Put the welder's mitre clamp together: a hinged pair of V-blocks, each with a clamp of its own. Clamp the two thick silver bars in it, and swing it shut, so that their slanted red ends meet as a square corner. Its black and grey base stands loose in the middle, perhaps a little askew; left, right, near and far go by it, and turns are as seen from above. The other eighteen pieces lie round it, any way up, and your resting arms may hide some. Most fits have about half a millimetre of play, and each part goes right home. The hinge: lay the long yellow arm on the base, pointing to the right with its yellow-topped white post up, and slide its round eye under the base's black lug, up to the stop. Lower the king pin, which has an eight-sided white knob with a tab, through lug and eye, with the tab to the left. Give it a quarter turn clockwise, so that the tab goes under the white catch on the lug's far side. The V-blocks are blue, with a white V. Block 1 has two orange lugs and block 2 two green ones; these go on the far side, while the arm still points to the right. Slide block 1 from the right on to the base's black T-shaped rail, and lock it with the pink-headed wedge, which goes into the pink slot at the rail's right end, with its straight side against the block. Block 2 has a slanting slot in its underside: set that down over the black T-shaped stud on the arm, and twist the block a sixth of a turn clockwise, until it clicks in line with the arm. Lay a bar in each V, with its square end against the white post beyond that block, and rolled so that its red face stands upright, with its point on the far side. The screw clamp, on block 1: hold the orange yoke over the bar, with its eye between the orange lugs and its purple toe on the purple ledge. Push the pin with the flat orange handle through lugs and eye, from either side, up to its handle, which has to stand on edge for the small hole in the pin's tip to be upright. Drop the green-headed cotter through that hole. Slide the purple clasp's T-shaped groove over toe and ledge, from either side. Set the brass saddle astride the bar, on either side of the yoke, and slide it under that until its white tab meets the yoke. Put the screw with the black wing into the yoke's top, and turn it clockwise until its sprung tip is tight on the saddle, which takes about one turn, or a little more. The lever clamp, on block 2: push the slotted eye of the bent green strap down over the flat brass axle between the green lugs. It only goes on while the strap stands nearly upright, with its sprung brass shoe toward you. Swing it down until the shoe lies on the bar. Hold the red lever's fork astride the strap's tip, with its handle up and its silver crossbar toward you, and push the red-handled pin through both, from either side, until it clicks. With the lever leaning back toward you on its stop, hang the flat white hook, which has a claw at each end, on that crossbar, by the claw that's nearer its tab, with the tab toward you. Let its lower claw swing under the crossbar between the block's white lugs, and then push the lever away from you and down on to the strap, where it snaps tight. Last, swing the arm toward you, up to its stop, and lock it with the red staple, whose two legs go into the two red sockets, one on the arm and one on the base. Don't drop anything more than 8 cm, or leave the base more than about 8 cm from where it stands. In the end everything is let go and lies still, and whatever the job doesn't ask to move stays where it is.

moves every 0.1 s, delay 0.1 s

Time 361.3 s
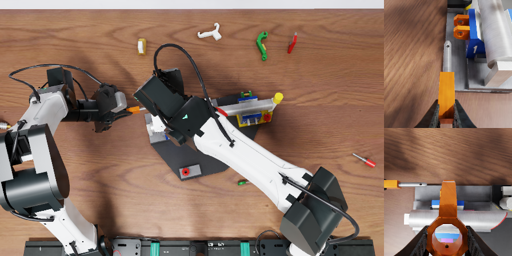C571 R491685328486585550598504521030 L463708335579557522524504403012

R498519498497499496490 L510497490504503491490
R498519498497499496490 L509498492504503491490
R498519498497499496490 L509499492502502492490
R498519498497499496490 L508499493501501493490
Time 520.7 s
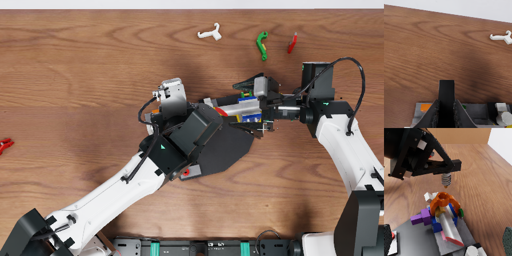C571 R527673325404525514513497599094 L491677331479552583597501524013

R501510493494499502500 L503506497
R501509493494499502500 L503506497
R501509494495500502500 L502505498
R501509494495500502500 L501504500
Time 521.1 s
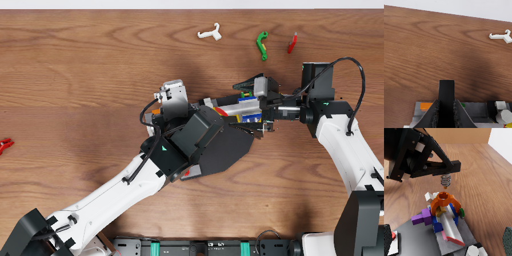C571 R527673325404525513513498599094 L492678330479551583597502523013

R501509494494500502500 L500504500
R501510493493499502500 L500504500
R501510493493499502500 L500504500
R501510493494500502500 L501504500
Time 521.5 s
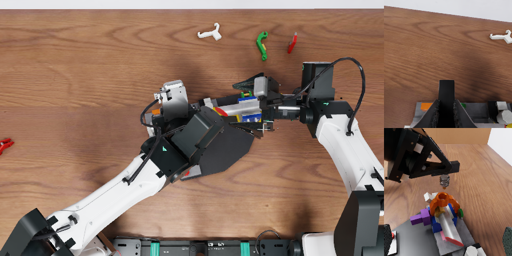C571 R527673325404525513513499599094 L491678330479551584597502523013

R501509494495500502500 L501504500
R501509494494499502500 L501504500
R501510492493499502500 L501504500
R501509493494500502500 L501504500
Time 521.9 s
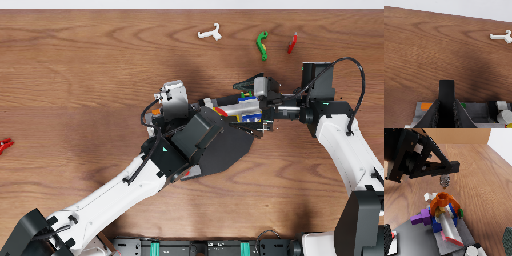C571 R527674324404525513513499599094 L491678330479551584597502523013

R501509495495500502500 L501503501
R501509494495500502500 L501504501
R501510493494499502500 L501503501
R501510493493499502500 L501503500
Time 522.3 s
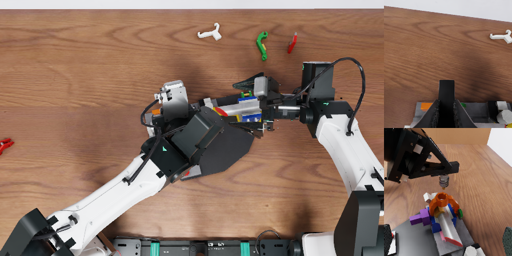C571 R527673325404525514513497599094 L491678330479551584597502523013

R501510493493500502500 L501503500
R501509494495500502500 L501503500
R501509494495499502500 L500503500
R501510492493499502500 L500503500
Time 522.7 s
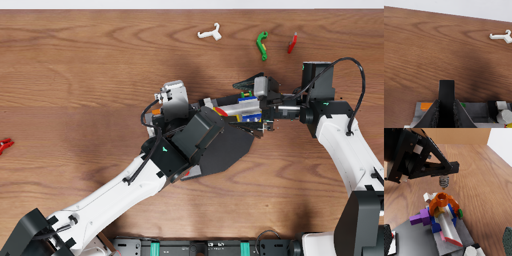C571 R527673325404525514513497599094 L492678330479551584597502523013

R501510493494499502500 L500503501
R501509494495500502500 L500503500
R501509494495500502500 L500503500
R501509494494500502500 L500503500
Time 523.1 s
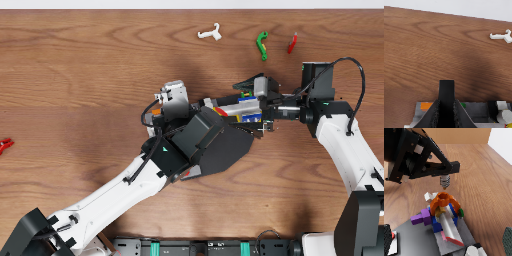C571 R527673325404525514513497599094 L492678330479551584597502523013

R501510492493499502500 L500503500
R501510492493499502500 L500503500
R501510493494499502500 L500502500
R501509494495500502500
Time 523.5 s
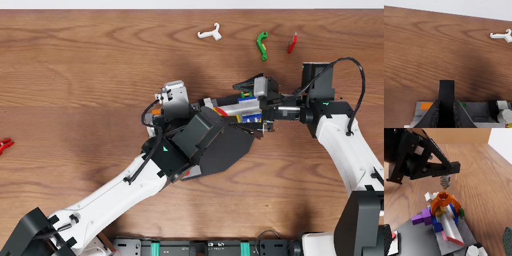C571 R527673325404525513513498599094 L492678330479551583597503523013

R501509494495500502500
R502509494494500502500
R501510493493499502500
R501510493493499502500
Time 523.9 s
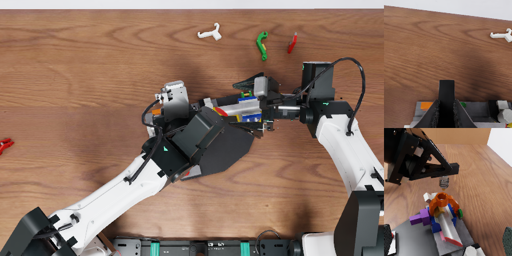C571 R527673325404525514513498599094 L492678330479551583597503523013

R501509494494500502500
R501509494495500502500
R502509494495500502500
R501510493494499502500
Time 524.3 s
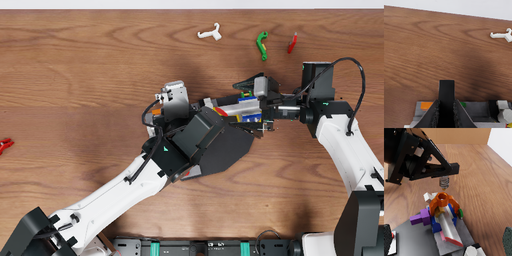C571 R527673325404525514513497599094 L492679330479551583597503523013

R501510493494499502500
R501510493494500502500 L500504500
R501509494494500502500 L500508500499500499490
R501510493494499502500 L500508499
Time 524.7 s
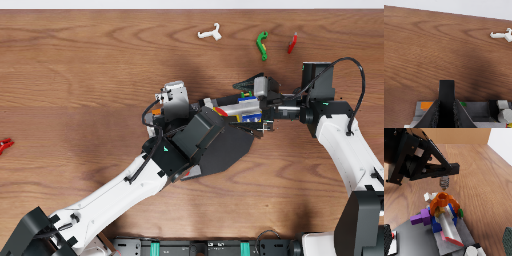C571 R527673325404525514513497599094 L491679330478551583597504523013

R501510492493499502500 L500508500
R501510493493499502500 L500508500
R501509494494500502500 L500508500499500497490
R501509495495500502500 L500509499499500497490
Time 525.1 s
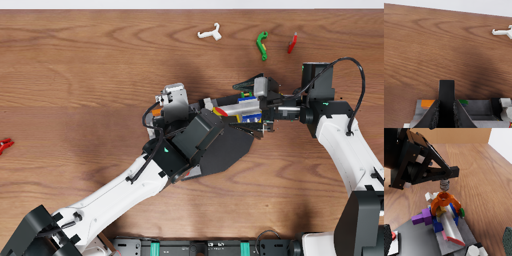C571 R527673325404525513513499599094 L491682330478552583597504523013

R501509494495500502500 L501509500499500497490
R501510493494499502500 L500510500499500497490
R501510493493499502500 L500507500499500497490
R501510493494499502500 L500504500499500497490
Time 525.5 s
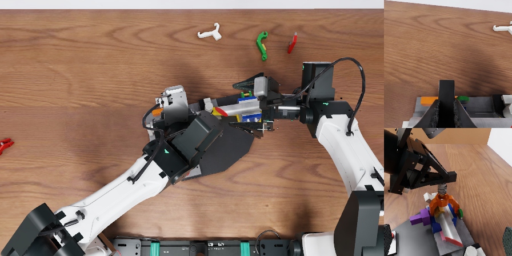C571 R527673325404525513513498599094 L491684330479553582597504522013

R501509494495500502500 L501502501500499497490
R501509494495500502500 L500501501500499497490
R501509494494500502500 L500501501500499497490
R501510493493500502500 L500501501500499497490
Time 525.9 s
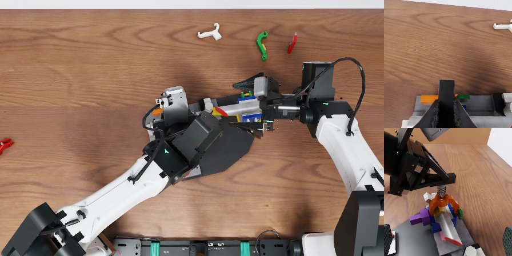C571 R527673325404525514513497599094 L491684330479553582597504522013

R501510493493499502500 L500500501500499497490
R501510493493499502500 L500500501500499497490
R501510493494499502500 L500500501500499497490
R501509495495500502500 L500500501500500497490
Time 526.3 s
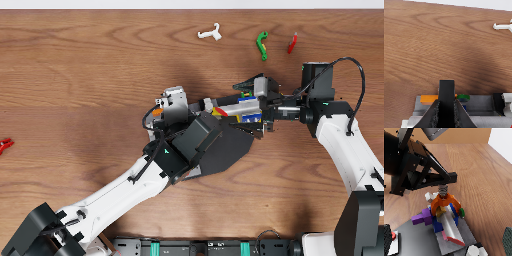C571 R527673325404525513513499599094 L491684330479553582597504523013

R501509494495500502500 L500500501500500497490
R501509494494500502500
R501510493493499502500
R501510493493499502500
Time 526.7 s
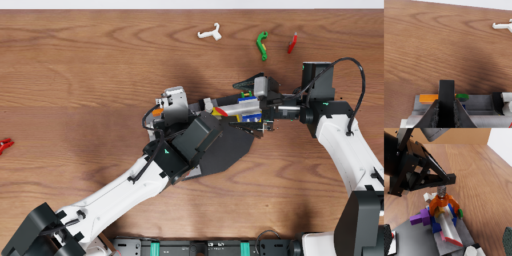C571 R527673325404525514513498599094 L491685329480553582597503522013

R501509493494499502500
R501509495495500502500
R501509495495500502500
R501509494495500502500 L500498501
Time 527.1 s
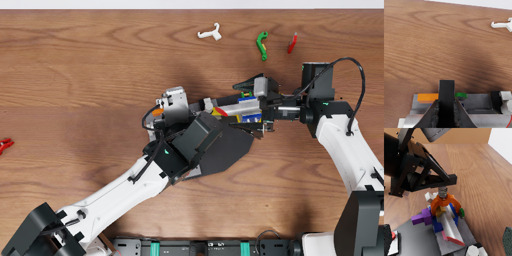C571 R527673325404525514513497599094 L492685329480554582598503522013

R501510493494500502500 L499498501
R501510493493499502500 L499498501
R501510492493499502500 L499498500
R501510493494499502500 L499498500
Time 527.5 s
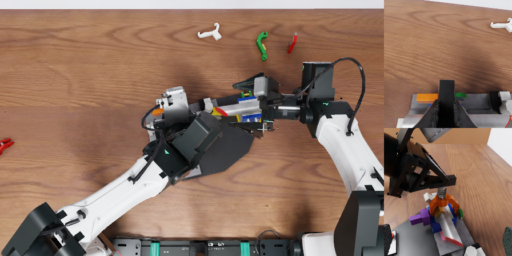C571 R527673325404525513513498599094 L492685329481554582598502522013

R501509494495500502500 L499498500
R501509494495500502500 L499498500
R501509494494500502500 L499498500
R501510493493499502500 L499498500
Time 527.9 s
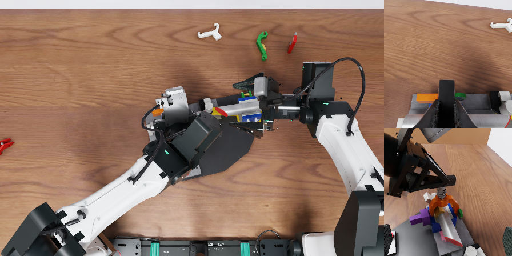C571 R527673325404525514513497599094 L492685329481554582598502522013

R501510493493499502500 L499498500
R501509493494499502500
R501509495495500502500 L499498500
R501509495495500502500
